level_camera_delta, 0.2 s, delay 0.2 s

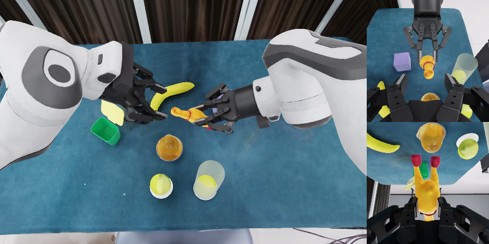R 32 632 292, -87 50 -4, 4 0 -100, 28. L -62 558 291, 71 71 3, 5 0 -100, 60. Camera 857, -2 92 40, 100 2 0

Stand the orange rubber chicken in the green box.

R500500500500500500472 L534540496500500499501
